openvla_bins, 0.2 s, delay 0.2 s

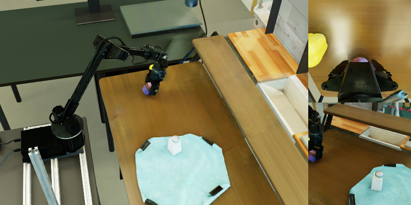R -15 -55 1454, -25 72 65, 29 69 -66, 49. Camera 1030, 0 -70 -72

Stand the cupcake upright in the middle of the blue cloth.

128 127 127 129 129 127 178
